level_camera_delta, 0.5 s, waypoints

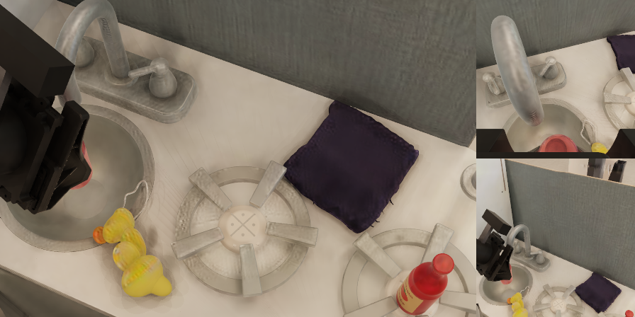R -162 597 282, 51 69 52, 74 -4 -67, 37. Camera 655, 0 90 43, 100 0 0

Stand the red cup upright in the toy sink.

R499533505503499501490
